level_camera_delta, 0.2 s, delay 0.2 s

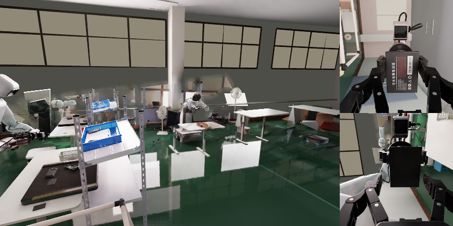R -1149 481 1251, -32 16 93, 6 99 -15, 67. L -1136 490 1286, 51 -15 -85, -5 -99 15, 52. Camera 938, 0 21 98, 100 0 0

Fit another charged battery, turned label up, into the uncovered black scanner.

R507498478500505500501 L513527525516501500487
